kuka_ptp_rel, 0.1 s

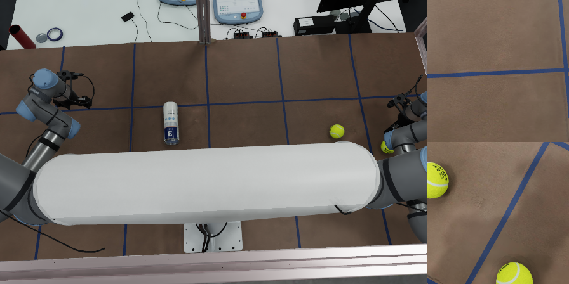R joints 87 -108 98 -79 137 -27, 353 -845 155, -3 1 -100, 49 -87 -3, 87. L joints -69 -92 -109 -97 -130 -33, 512 571 223, 9 -2 -100, -4 -100 2, 87. Camera -172 -24 1587, 34 0 -94, -5 -100 -2

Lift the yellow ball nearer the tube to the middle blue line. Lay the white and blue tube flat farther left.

R: PTP_REL {A1 -0.81, A2 -0.77, A3 -1.19, A4 2.85, A5 -0.20, A6 -0.68}
L: PTP_REL {A1 2.22, A2 -1.94, A3 -0.20, A4 1.16, A5 0.98, A6 -2.60}
